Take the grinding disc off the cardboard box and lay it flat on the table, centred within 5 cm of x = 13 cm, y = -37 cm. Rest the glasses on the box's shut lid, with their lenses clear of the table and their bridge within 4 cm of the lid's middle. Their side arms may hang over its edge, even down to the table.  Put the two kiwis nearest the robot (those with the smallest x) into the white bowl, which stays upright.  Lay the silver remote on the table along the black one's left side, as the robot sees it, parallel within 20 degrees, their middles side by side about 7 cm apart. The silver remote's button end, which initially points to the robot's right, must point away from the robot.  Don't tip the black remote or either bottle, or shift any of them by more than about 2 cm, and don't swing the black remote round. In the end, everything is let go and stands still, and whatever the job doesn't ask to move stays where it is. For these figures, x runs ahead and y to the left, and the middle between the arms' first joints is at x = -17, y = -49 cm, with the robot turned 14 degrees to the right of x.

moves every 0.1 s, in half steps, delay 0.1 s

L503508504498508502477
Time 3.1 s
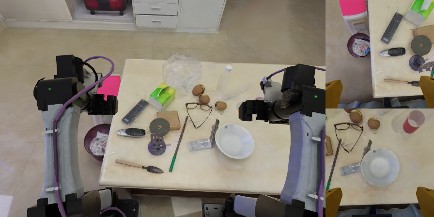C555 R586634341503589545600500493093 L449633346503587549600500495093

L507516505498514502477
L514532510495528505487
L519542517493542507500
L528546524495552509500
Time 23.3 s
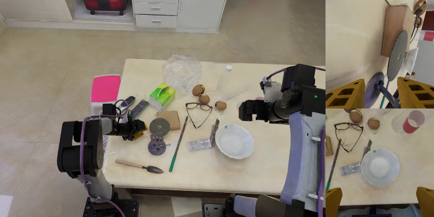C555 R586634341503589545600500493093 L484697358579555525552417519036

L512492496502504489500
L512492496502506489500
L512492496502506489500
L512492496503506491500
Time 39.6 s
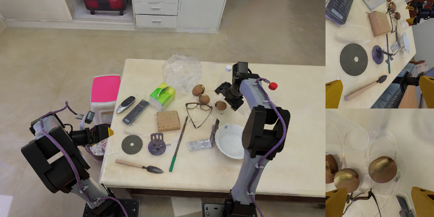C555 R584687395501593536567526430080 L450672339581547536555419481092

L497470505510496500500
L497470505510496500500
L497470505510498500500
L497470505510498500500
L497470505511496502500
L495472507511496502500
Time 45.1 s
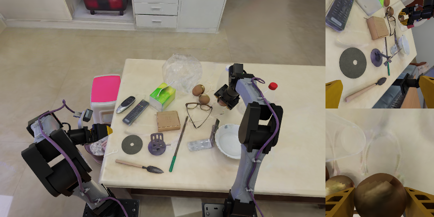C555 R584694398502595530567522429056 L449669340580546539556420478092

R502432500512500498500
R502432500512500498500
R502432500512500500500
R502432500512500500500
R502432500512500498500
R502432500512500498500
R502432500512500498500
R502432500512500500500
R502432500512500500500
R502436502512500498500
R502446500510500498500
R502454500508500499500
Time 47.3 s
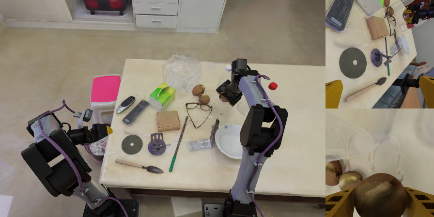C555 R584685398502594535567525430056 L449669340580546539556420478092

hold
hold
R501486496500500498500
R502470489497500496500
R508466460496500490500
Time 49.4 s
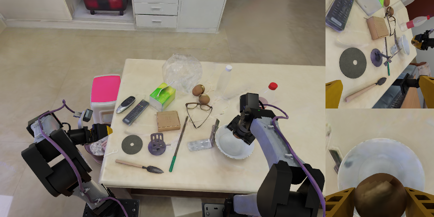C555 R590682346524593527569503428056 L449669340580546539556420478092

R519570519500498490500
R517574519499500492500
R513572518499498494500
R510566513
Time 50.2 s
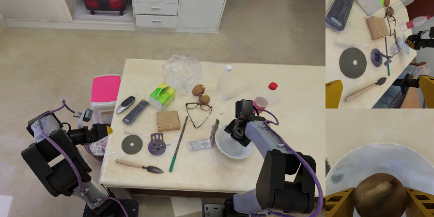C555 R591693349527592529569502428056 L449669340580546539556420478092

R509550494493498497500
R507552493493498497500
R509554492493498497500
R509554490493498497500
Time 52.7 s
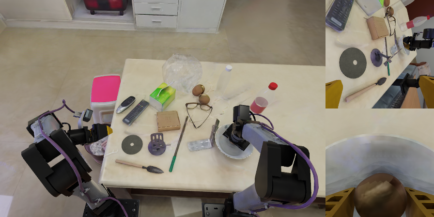C555 R592702349528592527570500428056 L449669340580546539556420478092

hold
hold
hold
R502502500500500498514
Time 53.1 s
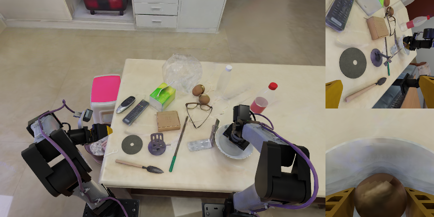C555 R593701349528592527570500428056 L449669340580546539556420478092

R500502500500500498509
hold
R500504498
R499504496
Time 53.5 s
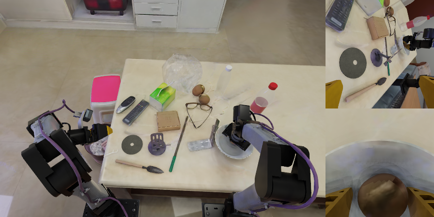C555 R593701350529592528570500428065 L449669340580546539556420478092

R497504496
R497504496
R497484494
R495466495
R492434491
R492400491
R492366499500494500500
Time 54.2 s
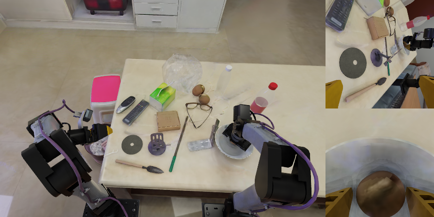C555 R593699349529592527570499428065 L449669340580546539556420478092

R489354498498488500500
R474392512492480501515
R459430525487474504515
R447460537485472505509
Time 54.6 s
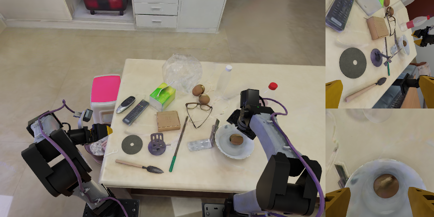C555 R593679355529590533573502431075 L449669340580546539556420478092

R439486550483470507500
R436496557485470507500
R437496563487472508500
R452494540491478508500
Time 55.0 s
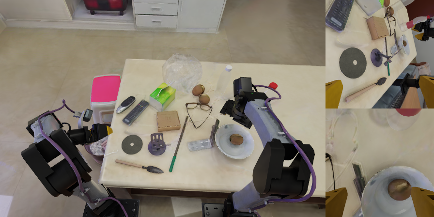C555 R588676364526591533580499440079 L449669340580546539556420478092

R450492543491478508500
R447492547491478508500
R438492567493474507500
R449496545493478507500
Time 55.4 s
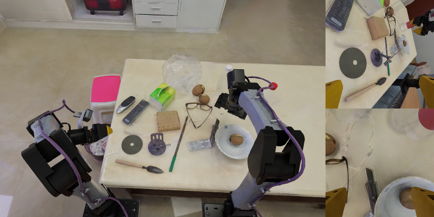C555 R582676375522592534586498449079 L449669340580546540556420478092

R448498539491478506500
R447496545489478506500
R438494565491474506500
R446500543491478508500
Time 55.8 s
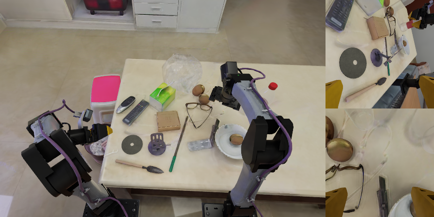C555 R577675386519592535590498457079 L449669340580546540556420478092

R447506535489476508500
R448508539487476506500
R441508560489472506500
R445510537489476506500
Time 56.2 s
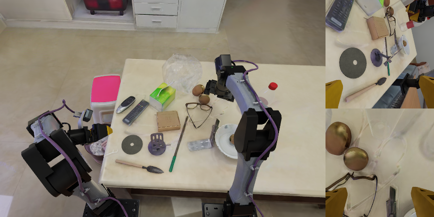C555 R572676397515592536594498465079 L449669340580546540556420478092

R452526518487478506500
R461534506485480507500
R464536516489480506500
R462536518489482508500
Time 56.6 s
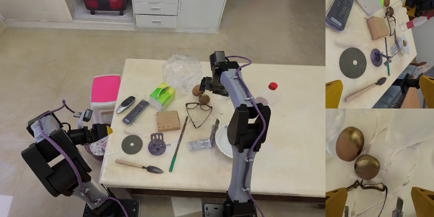C555 R568679403512593536596498474079 L449669340580546540556420478092

R463530512491482508500
R465516508493486507500
R469514499493488507500
R469514499495490507500
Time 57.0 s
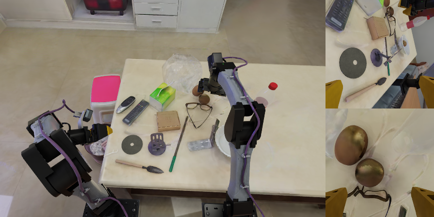C555 R567684406510593534598497479079 L449669340580546540556420478092

R471518499495490507500
R471524499495490507500
R472530501495490507500
R474532500495490507500
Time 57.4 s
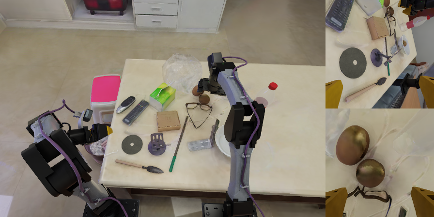C555 R566684407509593534598497481079 L449669340580546540556420478092

R473530498493492507500
R475526498493494507500
R475522498495494507500
R475518498495494507500
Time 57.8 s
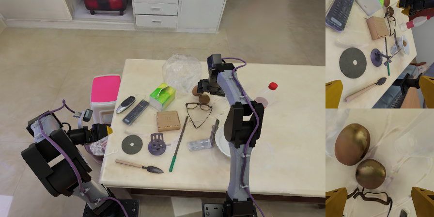C555 R566686407509594534598497482079 L449669340580546540556420478092

R475514498497494507500
R475514498497494507500
R475514498495494507500
R475514496495496507500
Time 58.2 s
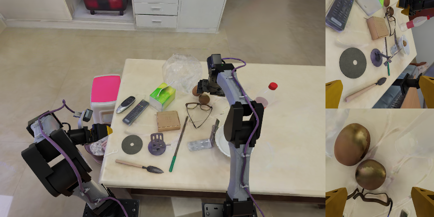C555 R566687407509594534598497482079 L449669340580546540556420478092

R475514496495496507500
R475514496495496507500
R475514496495496507500
R475514496495496507500
R477512496497496507500
R483506497497498505500
R491500497
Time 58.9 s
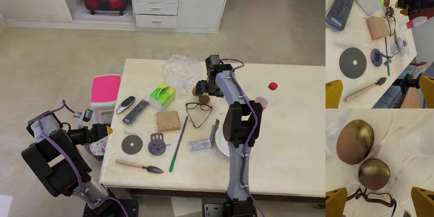C555 R564688407507594533599499484079 L449669340580546540556420478092

hold
hold
hold
hold
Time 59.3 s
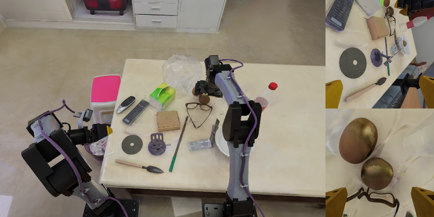C555 R563689407506594532599499485079 L449669340580546540556420478092

R500496498
hold
hold
hold
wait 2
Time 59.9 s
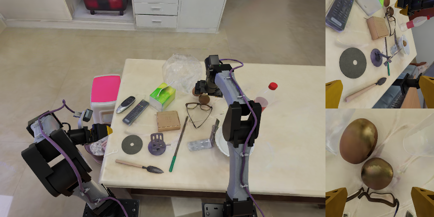C555 R563688407506594532599499485079 L449669340580546540556420478092

hold
hold
hold
R499516504
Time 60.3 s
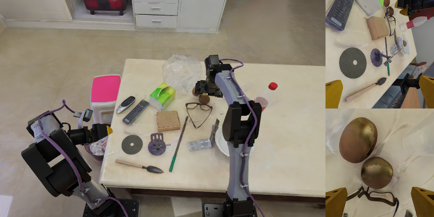C555 R563688406506595532599499484079 L449669340580546540556420478092

R497534509
R496556513
R495572519
R495576519
R495572519
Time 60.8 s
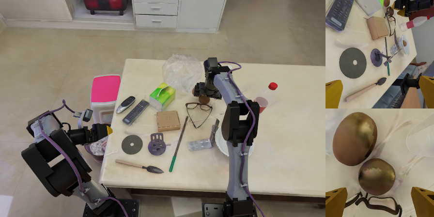C555 R563694407506595530599499484079 L449669340580546540556420478092

R495558517506498501500
R497548519506498501500
R496534515506498501500
R496524513506498501500
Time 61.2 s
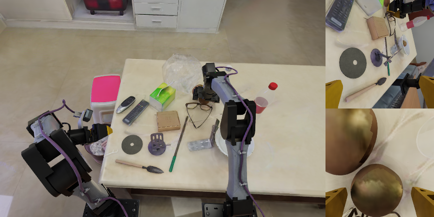C555 R563702408506595530599499484079 L449669340580546540556420478092

R497518509506498501495
R499514506504498499495
R499514504504498499492
R499510506504498499492
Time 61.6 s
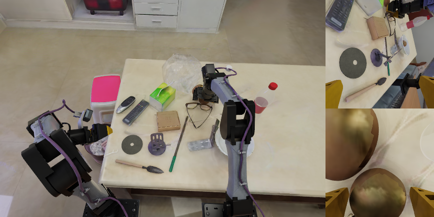C555 R563704409506595530599499484074 L449669340580546540556420478092

R499510506504498499492
R499510504504498499492
R499510504504498499492
R497510505504498499492
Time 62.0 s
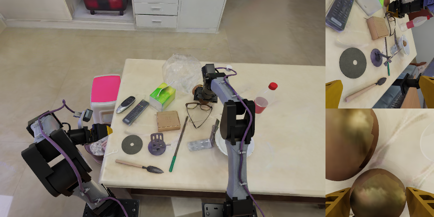C555 R563703409505595531599500484063 L449669340580546540556420478092

R499512504502498500492
R499512504504498499492
R499510504504498499492
R499512504504498499495
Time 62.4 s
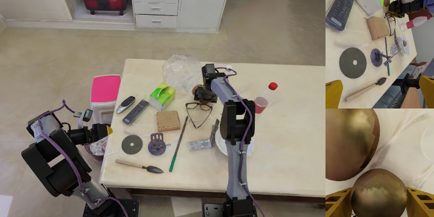C555 R562703409505595531599500484059 L449669340580546540556420478092

R499510504504498499506
R498492502
R498472500
R497432496
R497394494
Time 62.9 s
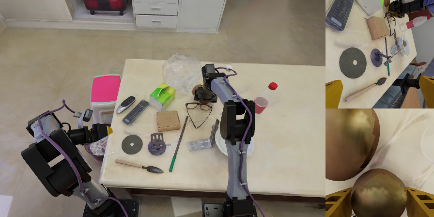C555 R562703409505595530599500484059 L449669340580546540556420478092

R495382497
R495388495
R497428484
R499454482
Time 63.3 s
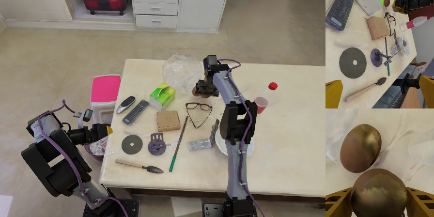C555 R562691410505595532599500484059 L449669340580546540556420478092

R500466488
R499464494
R500462500506500501500
R498462502508500501500
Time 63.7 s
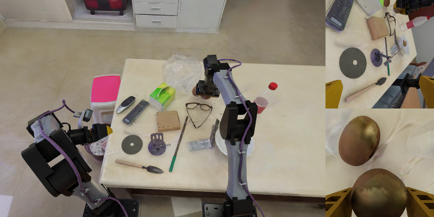C555 R562691408505596529599499485059 L449669340580546540556420478092

R499462504508500501500
R499464504508500501500
R499464504508500501500
R499464504508500501500
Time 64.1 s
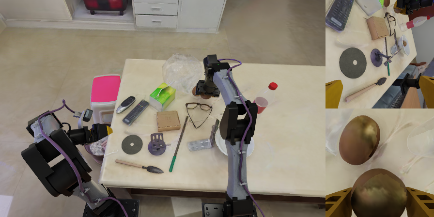C555 R562690408505596528599499484059 L449669340580546540556420478092

R499466504508500501500
R499466504508500501500
R499468504508500501500
R499468504508500501500
R499468504508500501500
R499468504508500501500
R499468504508500501500
R499468504508500501500
R499470504508500501500
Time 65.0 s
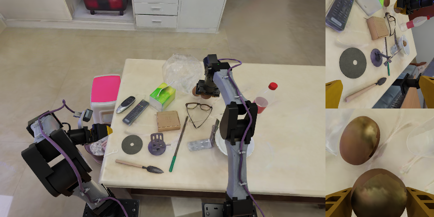C555 R562690408505596529599499484059 L449669340580546540556420478092

R499472504508500501500
R499480504
R500492502
hold
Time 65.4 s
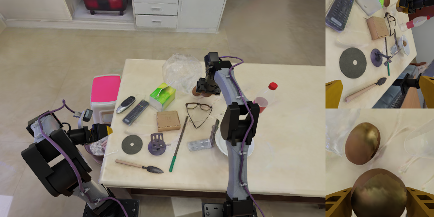C555 R562686408505595531599500484059 L449669340580546540556420478092

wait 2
R500482502
R500464502504500499500
R510438472503506504500
R519424442499514506500
R528444412489518508500
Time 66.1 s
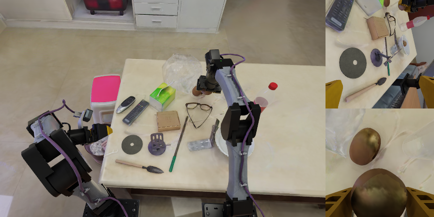C555 R562681407504594534599501483059 L449669340580546540556420478092

R534472399483522509500
R538508399475524510500
R535532427475520508500
R533538430475520508500
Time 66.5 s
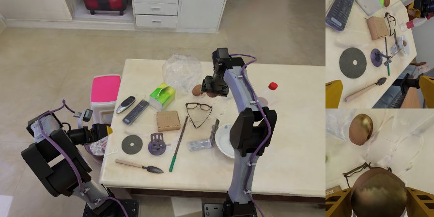C555 R565671394503595531597505475059 L449669340580546540556420478092

R532534422477522508500
R533528405475524508500
R529514432483520507500
R529512432483520507500
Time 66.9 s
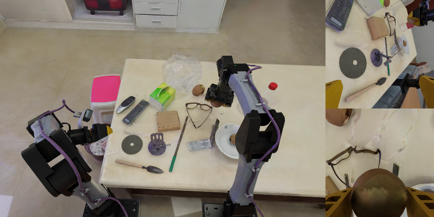C555 R568675382503598521594505465059 L449669340580546540556420478092

R532520422479520509500
R534530401473522510500
R528524424477518508500
R526520423477518508500
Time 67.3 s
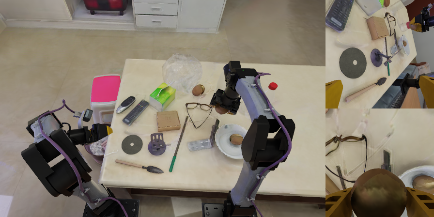C555 R573675372501599516590506456059 L449669340580546540556420478092

R525522417475520510500
R528530396471522511500
R525524415475518508500
R523522415473518508500
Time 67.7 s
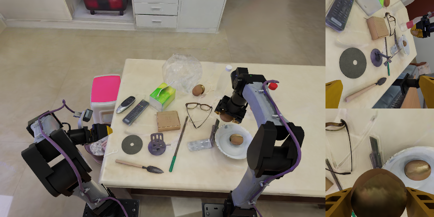C555 R576676362498600510585506448059 L449669340580546540556420478092

R522524411471520511500
R527530392468524513500
R521526407471518511500
R516532410470518513500
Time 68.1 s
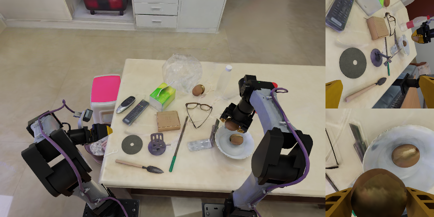C555 R581678352495600504580506440059 L449669340580546540556420478092

R512544413468520513500
R510550413468520513500
R504568437470520513500
R494574462476516512500
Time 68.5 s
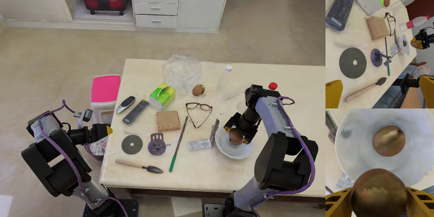C555 R583682342491600495574503432059 L449669340580546540556420478092

R491568479480514511500
R492572491483512509500
R493574495483510507500
R492574491483508507500
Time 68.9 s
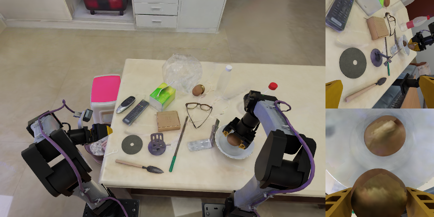C555 R582688340488599493570503428059 L449669340580546540556420478092

R496568487483506507500
R495562485483504507500
R497556482483504507500
R495550481483502507500
